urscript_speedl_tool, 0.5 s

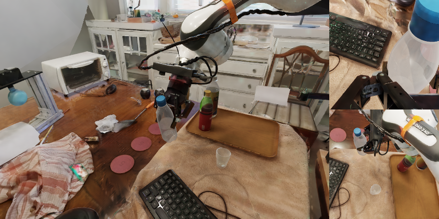R -4 349 473, -36 76 -54, -82 1 57, 53. Camera 532, -1 53 85, 100 2 0

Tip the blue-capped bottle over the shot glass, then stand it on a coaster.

speedl(in_tool([0.046, 0.075, 0.058, -0.06, 0.25, 0.02]), a=5)
rq_move(216)
